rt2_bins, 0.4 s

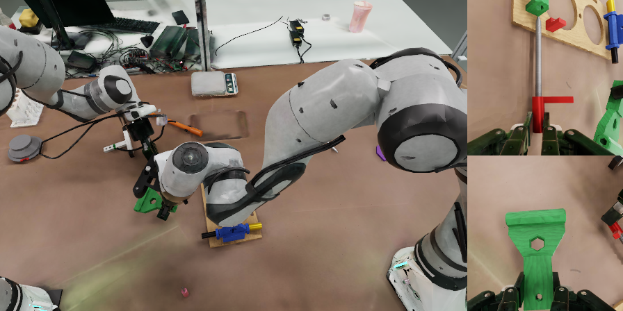R 253 155 69, 25 31 -92, 91 -40 11, 34. L 414 196 32, -63 -31 -71, -73 -5 68, 15. Camera -202 3 857, 62 -6 -79, -10 -99 0

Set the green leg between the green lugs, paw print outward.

0 144 112 145 93 106 169 254 128 128 128 128 128 128 255
